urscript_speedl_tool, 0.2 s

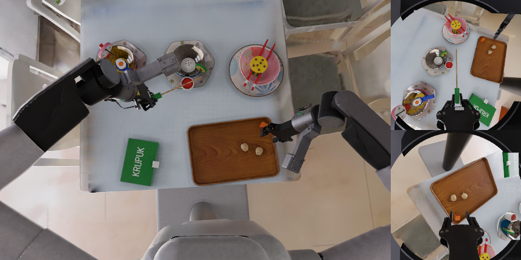R 244 918 121, -36 93 -12, -88 -30 37, 41. L -130 821 227, 29 95 13, 40 0 -92, 15. Camera 1012, 0 99 15, 100 0 0

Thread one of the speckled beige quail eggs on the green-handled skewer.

speedl(in_tool([0.066, -0.052, 0.070, 0.27, -0.02, -0.68]), a=5) # right
rq_move(108) # right
speedl(in_tool([0.000, 0.000, 0.000, 0.00, 0.00, 0.00]), a=5) # left
rq_move(255) # left
